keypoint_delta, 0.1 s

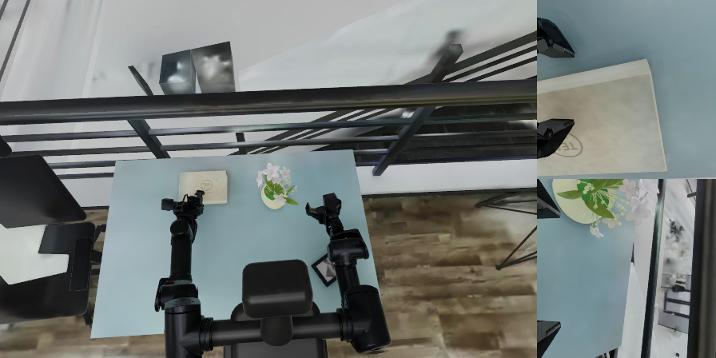R 207 1265 414, -17 58 80, 98 -1 21, 107. L -330 1391 450, 6 88 48, 13 -48 87, 72. Camera 1416, -1 93 38, 100 1 0

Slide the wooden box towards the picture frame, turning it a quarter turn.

L511508482501506491502498497
